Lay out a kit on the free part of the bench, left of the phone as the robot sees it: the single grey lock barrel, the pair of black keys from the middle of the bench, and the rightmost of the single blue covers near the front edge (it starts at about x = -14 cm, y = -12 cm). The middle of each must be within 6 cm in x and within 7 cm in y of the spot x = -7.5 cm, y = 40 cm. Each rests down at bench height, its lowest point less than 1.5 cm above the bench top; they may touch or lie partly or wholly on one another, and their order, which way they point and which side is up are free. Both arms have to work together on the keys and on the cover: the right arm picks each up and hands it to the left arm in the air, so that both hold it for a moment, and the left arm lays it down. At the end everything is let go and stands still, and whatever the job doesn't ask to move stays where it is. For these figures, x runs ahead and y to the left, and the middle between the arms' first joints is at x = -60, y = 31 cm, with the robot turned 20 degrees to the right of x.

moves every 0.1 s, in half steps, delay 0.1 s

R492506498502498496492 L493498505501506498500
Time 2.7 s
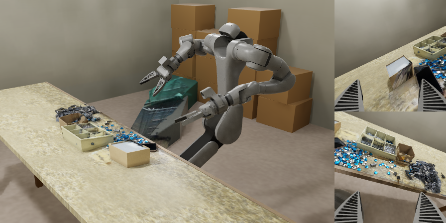C520 R469651758429564471439465571119e555614850 L512655637410531470479529593119e662624706

R483510498503496495492 L486496508500510496500
R478514495507494492487 L480490512500514496500e504538429
R475516495507494492493e457450504 L480490512498514495500e505540416
R476518494507494492500e460450503 L477490517498516495500
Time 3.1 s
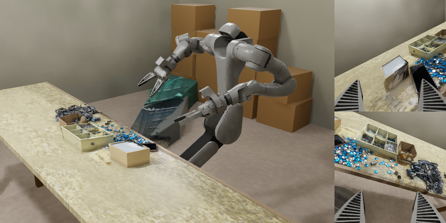C520 R466652757431567471437465569107e551612850 L510656638409534475485529595119e662628701

R482524495506496489500 L476490519500516496500
R481516497507496492500 L479488514502514496500
R481514494507496492492 L480488512500514496500e472544439
R480516496508494490492 L477488513500514496500
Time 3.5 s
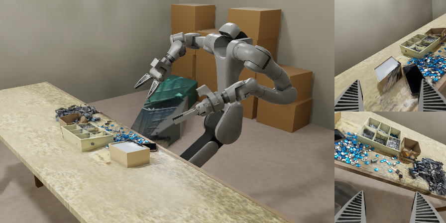C520 R461656756437572472433466566101e543604849 L506655642409539486497529596119e658637687

R478518495506494489500 L476488514500516496500
R475518495507494492500 L476486514500516496500
R474516497507494492500 L476486514500516496500
R475516495507494492492 L476486514500516496500
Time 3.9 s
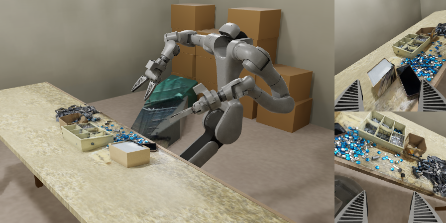C520 R457659755443577472428468562094e535600847 L502654645410543496509528596119e651645674

R472516496507496492492 L476488514500516496500
R475516495507494492500 L477492513500516496500
R458490493506494497500 L477492513498514495500
R448478487505494498500e430510470 L478492511499514493500
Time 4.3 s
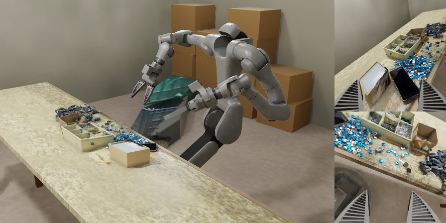C520 R456667756450583474423472558086e530599844 L499652647411545505519527594119e643649661

R441478486505494498492e421508466 L479492514501516494500
R437478486506494497492e416514458 L478490511500516496500
R436478483506492497500e413526447 L478492511498514495500
R434478480507490495500e416508449 L478492511499514493500e462472420
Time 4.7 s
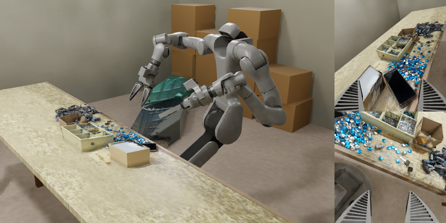C520 R453671756456586476420474555078e521602840 L495651651415550515531526591119e632649645

R433476477506490497500e420486454 L479492514501516494500e466468424
R435476478508490498493e428466461 L479492500498514495500
R436476483508492498493e439458466 L479494505498514495500
R435474485505492498500e447454468 L479494509499514493500
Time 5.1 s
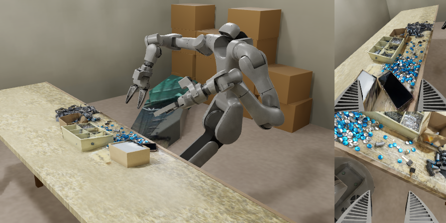C520 R448674754462590478417477550075e512604835 L491650653419553524541524588119e626645634

R437472486504494500500e455456471 L479494514499516493500e466460442
R444470485502496501500 L478492511500514496500e472454443
R455482487504494497492 L478490502498512495485
R466500491506494494492 L478488506498514495485
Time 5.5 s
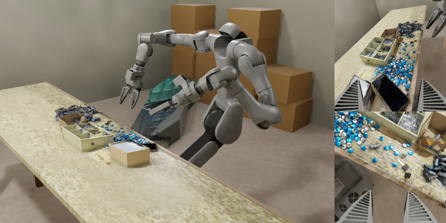C520 R439675753468593481413479545069e503597829 L487649657425557534553521582115e618637622

R459490487504494497495 L477488513498516495493
R466502491504496493500 L476488514498516495500
R474508493505496491500 L478488515498516495500e467448457
R474504493506496494492 L478484515500512496476e474446461
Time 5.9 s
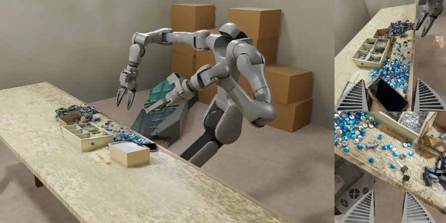C520 R433676751474595483410482541063e497593824 L484648660432560542562518576103e610631615

R479504493505496496492 L477486508497508496476
R481506494505496496500e483472481 L479484514499510497489
R482508495503496495500e485468482 L480484516499510497500
R467490486501496498500 L480484519499510497500e470456476
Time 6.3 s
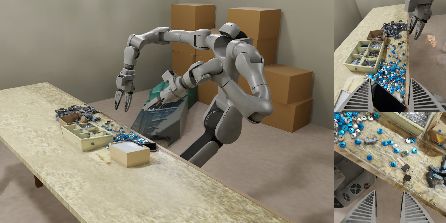C520 R431680751480597487408486538054e493591819 L480646664437562547568516571077e603623609

R469496490502496496500 L480482519499510497500e472450476
R479504493503496495500 L476482510498508499500
R485502494 L483484506
R485502494503498499496e491474484 L485484510500506500477
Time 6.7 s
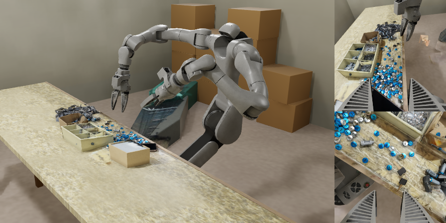C520 R427680750483598488407488535054e490587814 L477644668442564551573514567077e597616606

R486506497504498497500e486470479 L487488520499508497477e471462486
R472492489501496498500 L481482522499510497489e467454484
R476498489502496496500 L475480512498508499500
R479506493504496497500 L476476514500508500500
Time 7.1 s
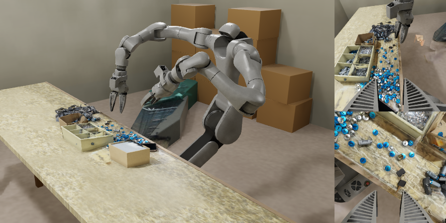C520 R424682750486599490406490533051e488583810 L474643672447565554577511562052e591610604

R481508494505496496500 L480478519501508498500
R482508495503496495500e487482470 L480480521501508498500
R481506494502496496500e487482470 L478480520498508499500e464460494
R484496491 L484482512e482462492
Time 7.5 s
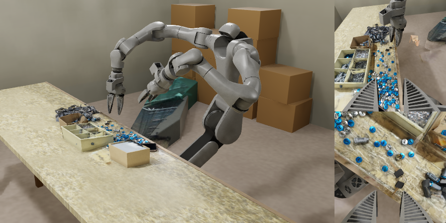C520 R421684750490599493405493531051e485582805 L471641677452566558581509557052e584606603

R488500493503498499500 L481478506499504502487
R488506498505498496500 L482486513501508498487
R487510495503496495500 L483482518501508498494
R489512496503496495500 L481480514500506500500
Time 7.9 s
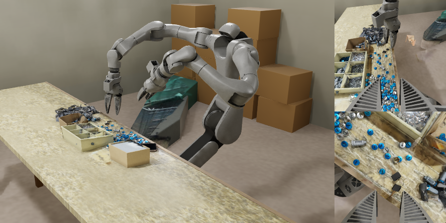C520 R419684748492599494405494529051e484581800 L469639680456567560584507554038e579601603

R489512499 L483484514500506500500e475468500
R491512500504498497500 L484486512500506500500e479466497
R493512501 L483482506499504502500
R494512499502498496500 L486486508500504500500
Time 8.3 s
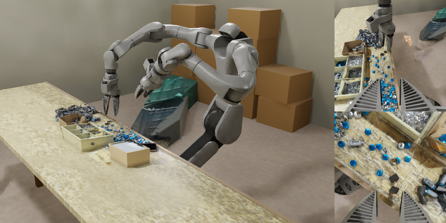C520 R416686748494600495404496528051e482581795 L466637683459568561586507550039e574596603

R496510500502498496500 L491490513501506498500
R496510500504498497500 L491490509
R497508501 L491490509500504500500e489474499
R496508503502498496500 L492494507e491470500
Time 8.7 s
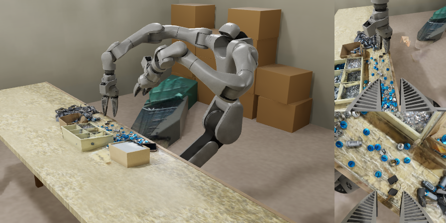C520 R415687747496600497404497527051e482582792 L465636685462568563588505547039e570594603

R496508503 L489486499
R497508501 L492490502499502502500
R499508502 L494496506
R498508504503498499500 L493494505
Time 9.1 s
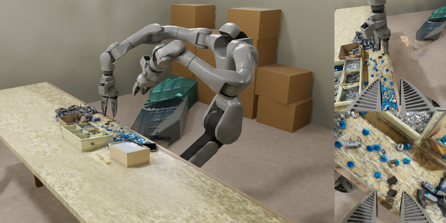C520 R415687747497600497404498526051e481583790 L464635686463568563589505546039e569590603

R498506504 L494496503500502500500
R499506502 L496498503e493480501
R499506502501500498500 L495496504500502500500e496478500
R498508504 L491492500
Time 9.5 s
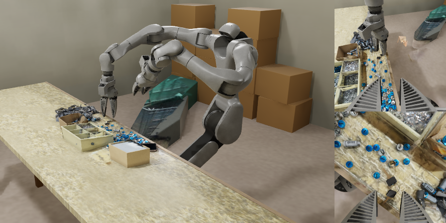C520 R414688747498600498403498526051e481584788 L463635687465568564589504545039e567589604

R498508504502498496500 L493492501500502500500
R498508504 L495496504
R497506501 L495494504
R499506502 L495498504500502500500
